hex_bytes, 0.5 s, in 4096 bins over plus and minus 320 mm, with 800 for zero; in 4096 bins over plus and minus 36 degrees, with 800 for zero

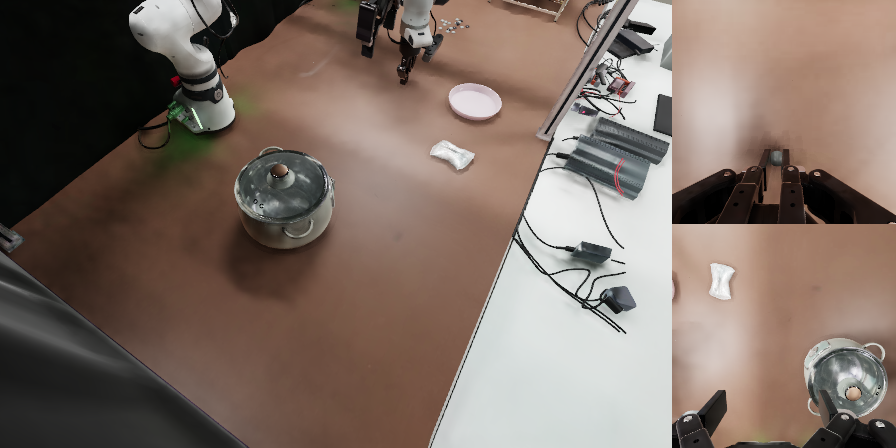R 83 391 671, -1 100 9, -48 7 -87, 88. L 258 832 1178, 1 100 0, -50 1 -87, 14. Camera 855, 0 84 54, 100 0 0

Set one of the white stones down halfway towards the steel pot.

8008008008008008000007FC801851800800800F7F
